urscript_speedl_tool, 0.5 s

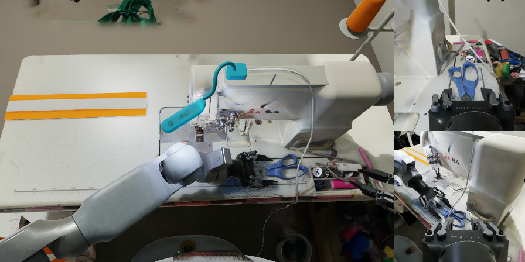R 394 588 162, -56 62 56, 71 0 70, 36. L 254 749 222, 89 44 11, 12 0 -99, 61. Camera 756, 4 91 41, 100 -5 0

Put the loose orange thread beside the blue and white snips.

speedl(in_tool([0.000, 0.000, 0.000, 0.00, 0.00, 0.00]), a=5) # right
rq_move(164) # right
speedl(in_tool([-0.007, -0.011, -0.112, 0.02, 0.00, 0.00]), a=5) # left
rq_move(100) # left
